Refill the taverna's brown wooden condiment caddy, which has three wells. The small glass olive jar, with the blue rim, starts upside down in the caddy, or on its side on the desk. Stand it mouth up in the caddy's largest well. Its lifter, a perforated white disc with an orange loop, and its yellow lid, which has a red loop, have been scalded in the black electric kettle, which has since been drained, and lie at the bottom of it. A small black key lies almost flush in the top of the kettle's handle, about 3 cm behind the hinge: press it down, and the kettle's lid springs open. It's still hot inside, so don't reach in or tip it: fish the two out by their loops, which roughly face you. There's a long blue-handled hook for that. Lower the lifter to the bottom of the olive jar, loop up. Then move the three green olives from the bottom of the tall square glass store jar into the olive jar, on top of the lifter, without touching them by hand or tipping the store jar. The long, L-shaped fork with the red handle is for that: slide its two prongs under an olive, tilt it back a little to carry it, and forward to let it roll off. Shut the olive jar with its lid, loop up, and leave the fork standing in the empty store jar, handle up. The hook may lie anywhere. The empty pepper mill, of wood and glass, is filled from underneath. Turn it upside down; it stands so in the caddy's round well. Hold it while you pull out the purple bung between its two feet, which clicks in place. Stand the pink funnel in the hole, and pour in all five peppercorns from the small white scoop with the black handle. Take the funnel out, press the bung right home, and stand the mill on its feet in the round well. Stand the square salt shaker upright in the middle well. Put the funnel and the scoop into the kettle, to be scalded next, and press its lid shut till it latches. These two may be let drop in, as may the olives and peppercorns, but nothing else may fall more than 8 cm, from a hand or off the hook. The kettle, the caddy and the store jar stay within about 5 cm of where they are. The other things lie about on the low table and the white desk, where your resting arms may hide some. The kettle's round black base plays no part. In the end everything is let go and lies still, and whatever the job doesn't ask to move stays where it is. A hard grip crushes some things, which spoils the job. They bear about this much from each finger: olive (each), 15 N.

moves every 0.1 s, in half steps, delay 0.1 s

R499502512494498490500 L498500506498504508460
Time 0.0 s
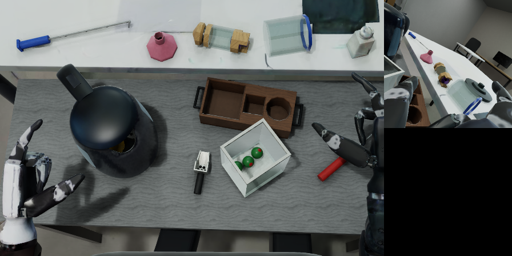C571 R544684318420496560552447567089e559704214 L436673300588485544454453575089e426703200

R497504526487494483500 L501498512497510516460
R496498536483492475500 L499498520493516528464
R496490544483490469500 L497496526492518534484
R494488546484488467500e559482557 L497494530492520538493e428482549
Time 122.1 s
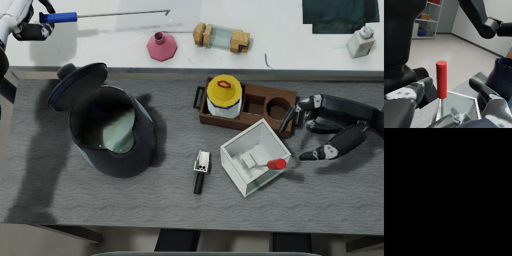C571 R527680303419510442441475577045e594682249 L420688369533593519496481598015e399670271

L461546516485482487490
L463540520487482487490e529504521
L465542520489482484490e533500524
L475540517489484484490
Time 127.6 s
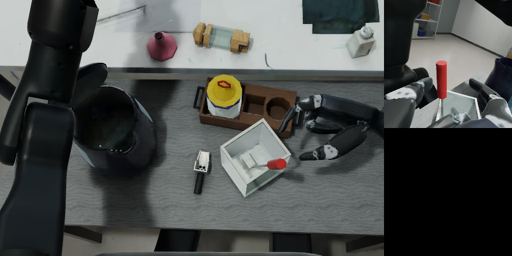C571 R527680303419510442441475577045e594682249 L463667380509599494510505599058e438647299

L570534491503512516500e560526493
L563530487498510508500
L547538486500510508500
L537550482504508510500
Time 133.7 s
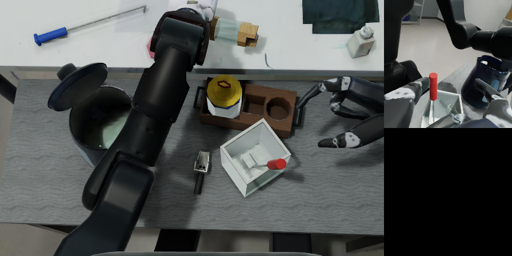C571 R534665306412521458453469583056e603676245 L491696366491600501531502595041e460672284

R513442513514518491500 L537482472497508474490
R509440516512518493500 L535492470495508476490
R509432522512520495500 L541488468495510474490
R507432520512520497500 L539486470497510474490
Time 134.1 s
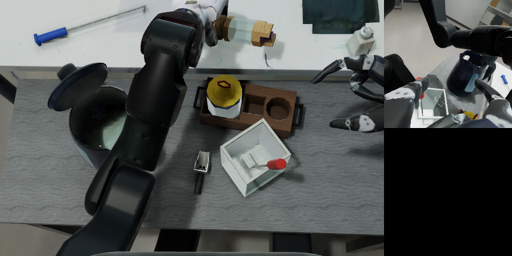C571 R536654310408527473464465586056e608671245 L499691361508600498536499593041e461674283

R507430520510520500500 L543478468497510470490
R505428520508522500500 L548470464494512466490
R503448512508514500500 L533480474497508476490e496508494
R498474498506504500500e524464501 L531474477497510476490e492506496
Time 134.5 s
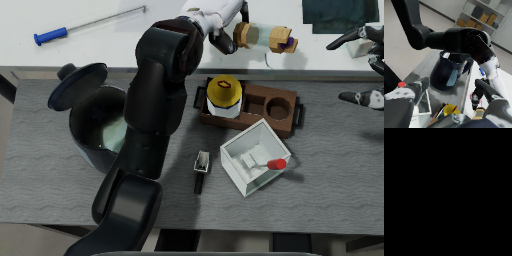C571 R538642315405528489478460589056e610667246 L508687355528596494542494590041e463677280

R498494496e528464497 L537464472497512470490
R500502494 L521472485497506480490
R500496496 L519470479497506478490
R498496496 L532460464495512468490e494510492
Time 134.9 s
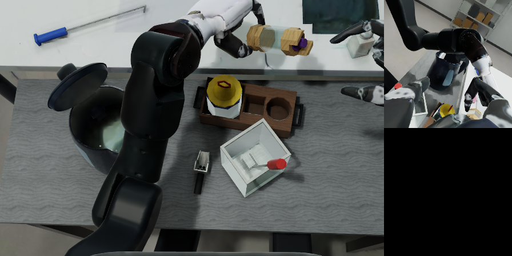C571 R539640315405528491479460589056e613663246 L513683351540591490546489588041e462678279

R496500496e518474499 L532452452492514460490e489516488
Re520468497 L520456453492512464490
L510460449492510464490
R502496502 L507460444490510464490
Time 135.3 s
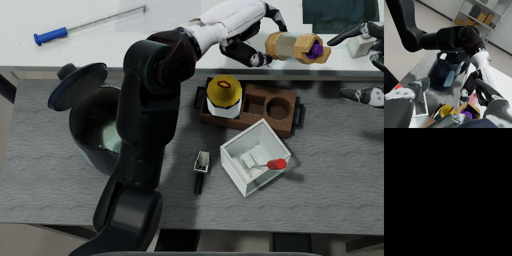C571 R538640314405529490478460589056e615660246 L520673341561576479552481583041e462681277

L506474460493506476490e485520485
Re514476499 L504478466493506480490e477518487
Re516474499 L498480466495506482490
L496478466497506480490
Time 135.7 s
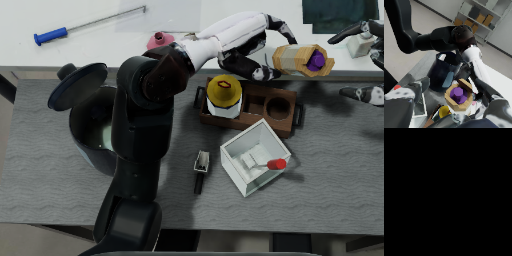C571 R538640314405528490479459589056e616658246 L523667332572563471554476581041e461684273

L499484474495504484490
L501488478495504486490e484512491
L503486480495504488490e480510495
Re510482500 L499494484498502494490
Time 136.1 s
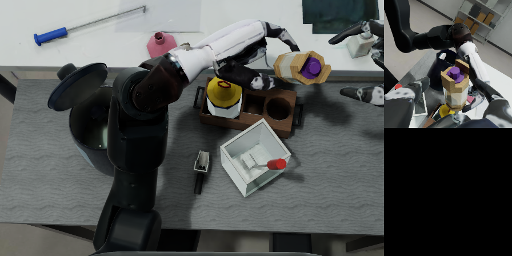C571 R538640314405529490478459589056e617657246 L523663327578553466554472580041e461687270

Re510480500 L495492488500500494490
L497492488500502492490
L497490488498502492490
L498490490498500492490e486506497
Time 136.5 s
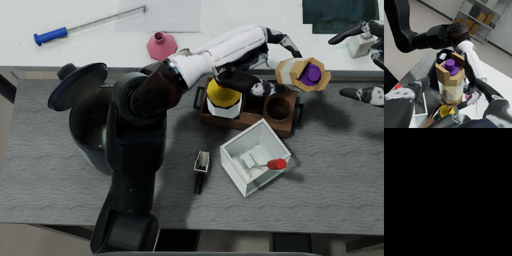C571 R538640314405529490478459589056e618655246 L523662324579550465554471579041e459688269

L500492492500500494490e484504499
hold
L496502502
L496498502
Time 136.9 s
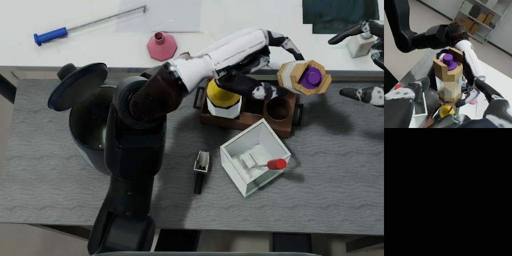C571 R538640314405529490478459589056e618654246 L524661322580548464554470579041e458689269

L496498502
hold
hold
hold
